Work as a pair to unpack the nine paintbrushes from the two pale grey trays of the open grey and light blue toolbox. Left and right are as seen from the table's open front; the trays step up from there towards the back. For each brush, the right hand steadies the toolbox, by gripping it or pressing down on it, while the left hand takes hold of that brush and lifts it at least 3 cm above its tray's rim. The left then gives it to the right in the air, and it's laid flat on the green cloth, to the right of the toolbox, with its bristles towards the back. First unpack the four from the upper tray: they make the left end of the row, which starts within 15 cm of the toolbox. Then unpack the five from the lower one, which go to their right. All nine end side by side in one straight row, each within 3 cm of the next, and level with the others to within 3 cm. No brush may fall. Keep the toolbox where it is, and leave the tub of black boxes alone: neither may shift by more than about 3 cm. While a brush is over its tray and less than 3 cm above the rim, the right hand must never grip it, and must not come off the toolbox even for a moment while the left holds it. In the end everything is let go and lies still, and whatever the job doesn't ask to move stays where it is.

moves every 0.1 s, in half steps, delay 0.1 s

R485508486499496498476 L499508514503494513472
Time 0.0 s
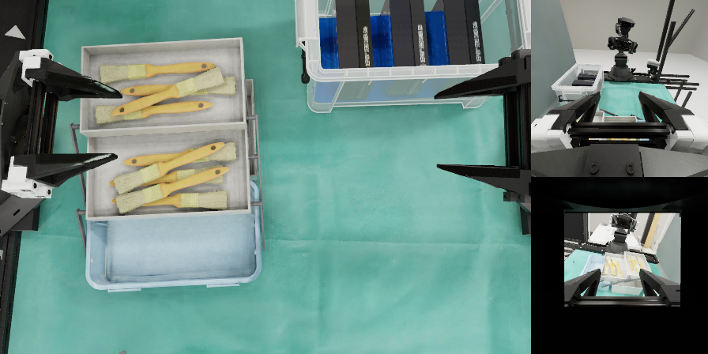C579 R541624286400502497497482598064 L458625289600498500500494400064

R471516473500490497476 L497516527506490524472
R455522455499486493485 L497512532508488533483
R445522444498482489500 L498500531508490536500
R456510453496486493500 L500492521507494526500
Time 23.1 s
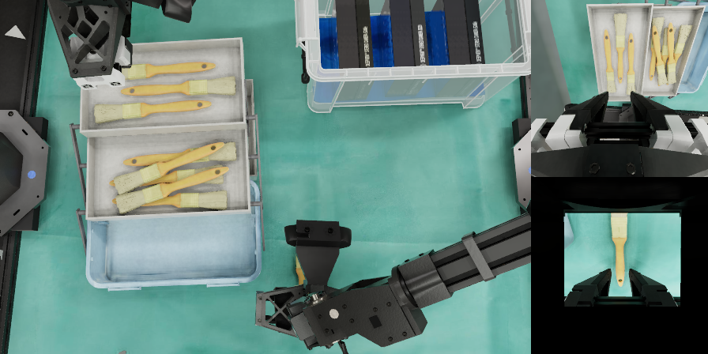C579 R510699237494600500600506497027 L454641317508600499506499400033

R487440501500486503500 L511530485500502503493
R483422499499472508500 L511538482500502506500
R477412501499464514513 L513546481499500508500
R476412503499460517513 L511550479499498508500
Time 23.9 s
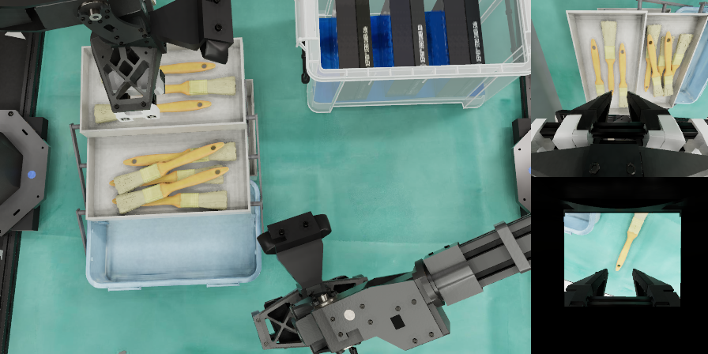C579 R509683238489599501593510536039 L460654311502600499509499400024

R463424519505460517500 L498558494500496506500
R461426519505460517500 L493554498
R461432519506462519500 L492548499
R461434519506462519500 L492544499
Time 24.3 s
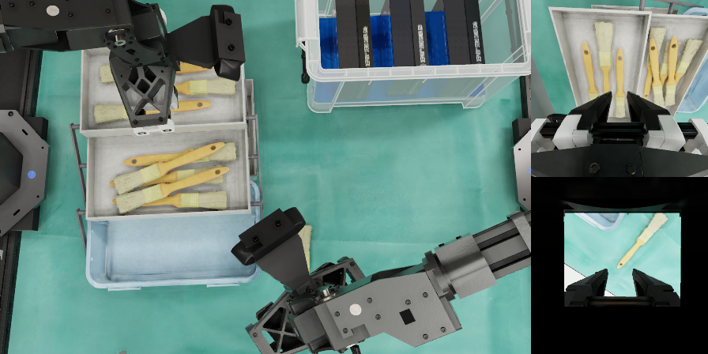C579 R505675240484599500579513560039 L461663310500600499511499401024

R459440520506460519500 L493538498
R456442520506460519500 L492534499
R455450521507462520500 L492530499
R453456520507462520500 L492528499
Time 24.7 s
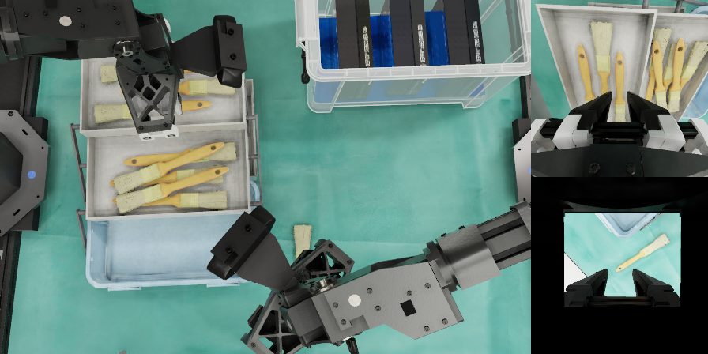C579 R500669243477597500557513581039 L461669310500600499511499401024

R454462517509462519500 L492520499
R454468517509462519500 L492512499
R454482517510462518500 L490510498
R454492517510462518500 L490508498
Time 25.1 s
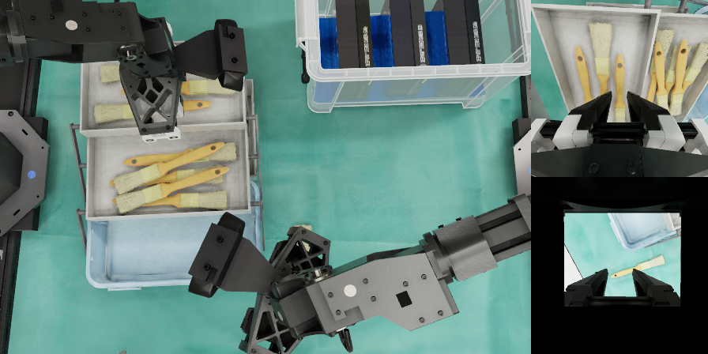C579 R495667244471596500536511593039 L461670310500600499511499401024

R454508514512462516500 L493506498
R455516513513462515500 L496502498
R455532513513462515500
R458542513513462515500
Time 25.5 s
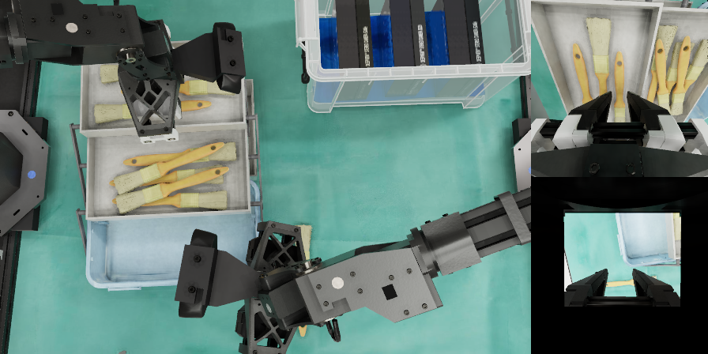C579 R489670245464593499510505599039 L460671310499600499511499401024

R462548512509474511500
R468546512505488506500
R474536510
R475524508500498503500
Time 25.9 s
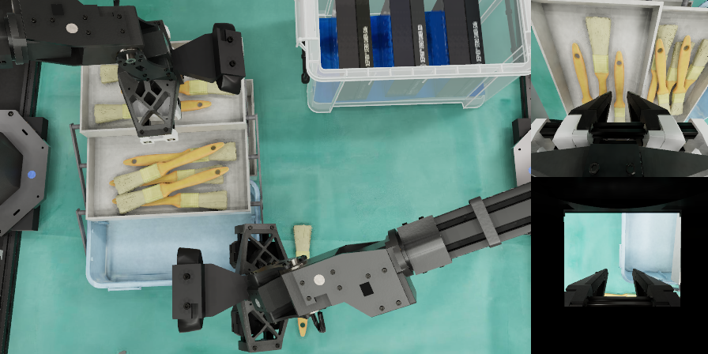C579 R485679246461592498495500600039 L460671310499600499511499401024

R480510507
R483504507
R481500506498500507500
R483502507498500507500
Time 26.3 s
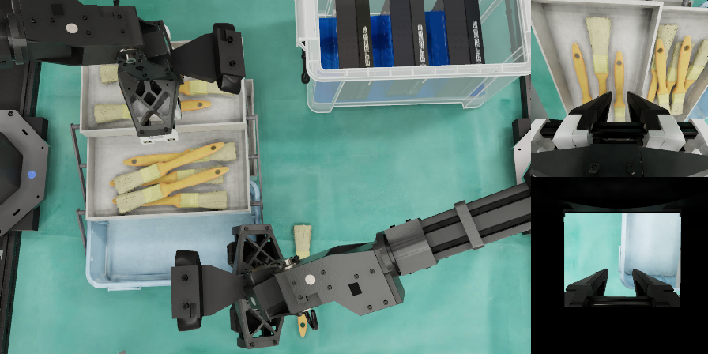C579 R484684246461592498493499600039 L460671310499600499511499401024

R485506508
R489510509
R491512511
R489506509
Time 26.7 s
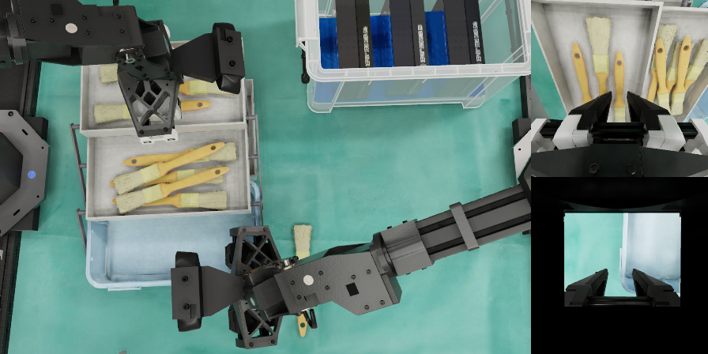C579 R483686246460592498492499600039 L460671310499600499511499401024

R491498508
R491494511
R491494511
R491494508
R491494508
R492494509
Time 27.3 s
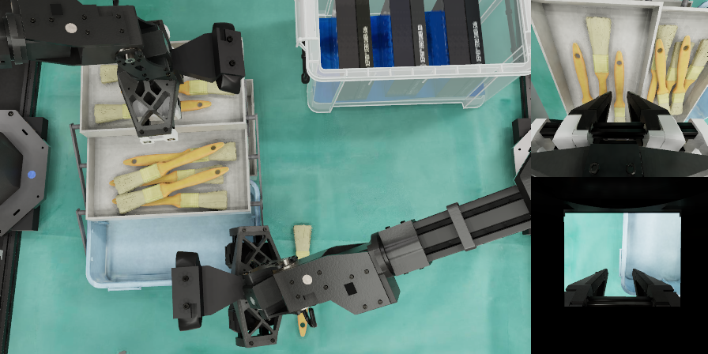C579 R483687246460592498492499600039 L460671310499600499511499401024

R495496504
R496496501
R499496498
R499496498
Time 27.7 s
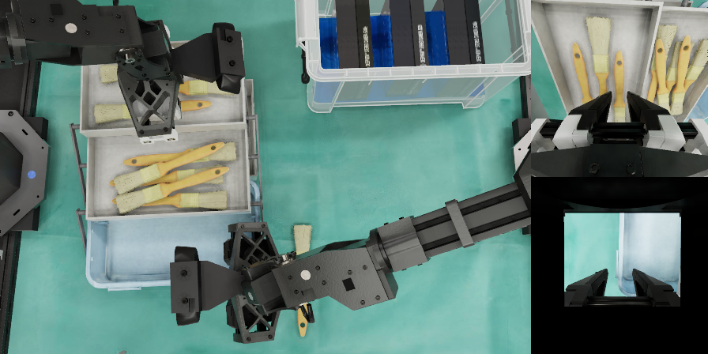C579 R482687247459591498493499600039 L460671310499600499511499401024

R499496498
R499496498
R499496498
R499496498
R499496498
R499496498
R499496498
R499496498498500501468 L503512500
R499496498498500501468 L503524503
R500498500500500500480 L503528500
L500528500
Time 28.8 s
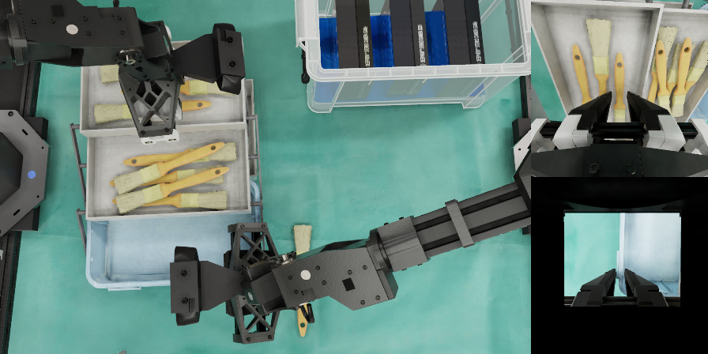C579 R482687247459591498493500600010 L460673310500600499511499401024

L498520501
L497514500
L497510500500500503482
L497510500500500503482
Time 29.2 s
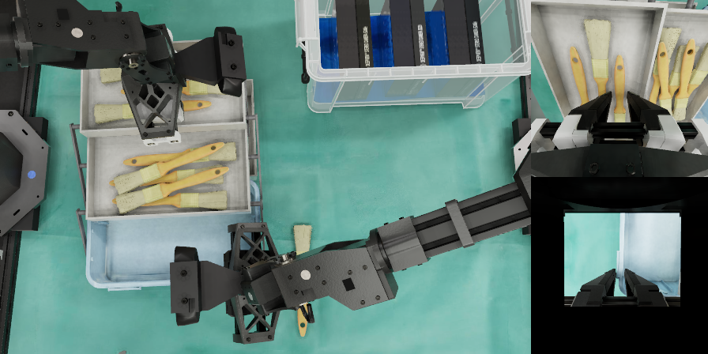C579 R482687247459591498493500600011 L460674310500600499511499401020

L497510500500500503490
L497510500500500503493
L497510500500500503493
L500508500500500503493
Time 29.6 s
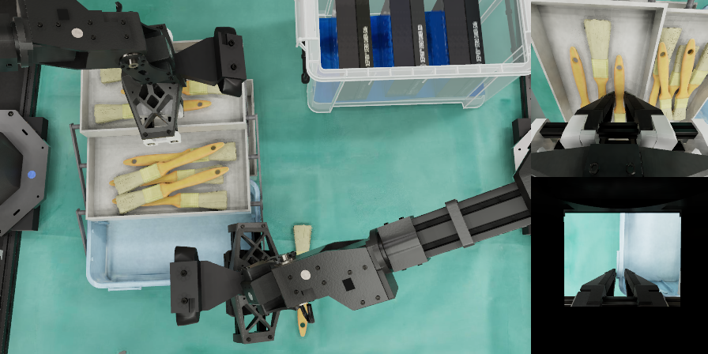C579 R482687247459591498493499600011 L460674310500600500511500401013

L500486500
L498464501
L503436500500502497490
L511412501504504489490
L513406499504504486490
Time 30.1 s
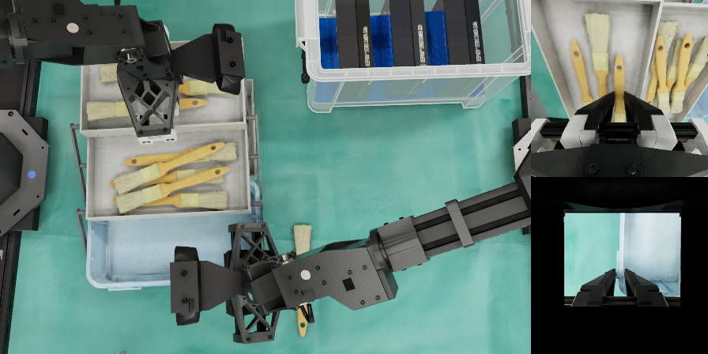C579 R482687247459591498493499600011 L459669310498600499511499401013

L517404495507510475490
L520404493511516467490
L519422494509514471490
L522426491509516468490
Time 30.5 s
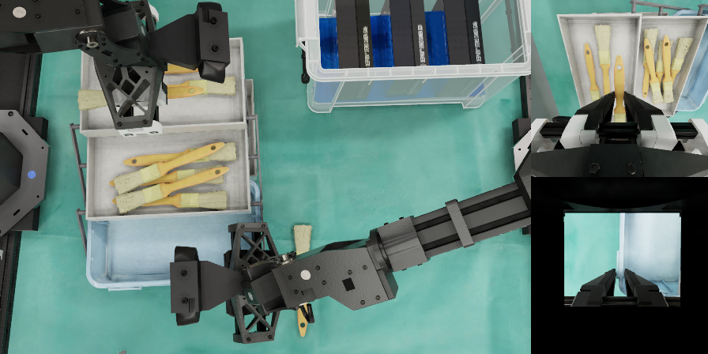C579 R482687247459591498493499600011 L461654308512599503505502400013

L528424489512518463490
R500498500500502500530 L532420485515522457490
R497498500500500500530 L534426481515524457490
R511476504500498503521 L532438479515524457490
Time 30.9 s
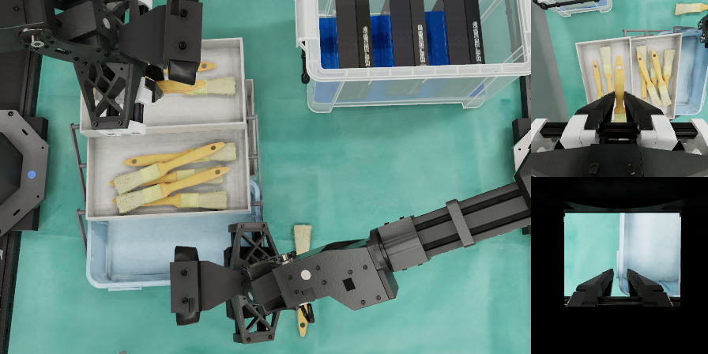C579 R482686247459591498493499600036 L465643306534594507495509401013

R521454506497496505500 L534448478514524458490
R533438513496488514500 L534458475514522461490
R540440521497480521500 L535466477514520464490
R533458522497484518500 L527474482510516472490
